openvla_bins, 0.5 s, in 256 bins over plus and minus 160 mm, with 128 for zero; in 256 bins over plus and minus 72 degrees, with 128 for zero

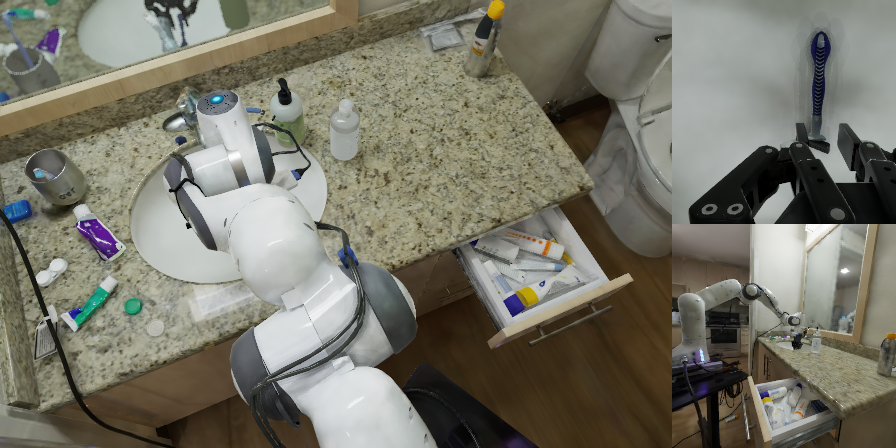R -181 -32 1158, 4 50 87, -84 48 -23, 31. Camera 979, 0 -42 -91

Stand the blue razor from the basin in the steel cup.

128 138 145 129 128 128 92
